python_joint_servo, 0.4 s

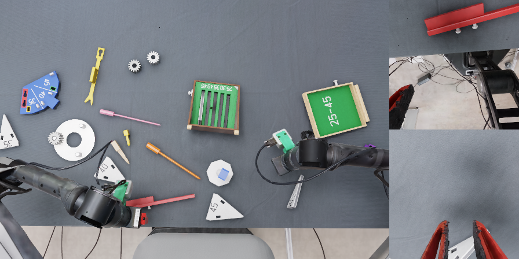R joints 18 124 -43 -22 -87 60, 275 -263 77, -6 0 -100, 39 -92 -2, 20. L joints -24 133 -20 6 89 -108, 134 196 157, -25 -6 -97, -8 -99 9, 98. Camera 279 0 995, 11 1 -99, -2 -100 -1
right.servo_j([0.307, 2.171, -0.754, -0.383, -1.517, 1.045])
right.gripper.move(0.020)
left.servo_j([-0.413, 2.328, -0.350, 0.104, 1.547, -1.889])
left.gripper.move(0.098)

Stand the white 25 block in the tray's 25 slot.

right.servo_j([0.234, 2.041, -0.614, -0.454, -1.509, 1.416])
right.gripper.move(0.021)
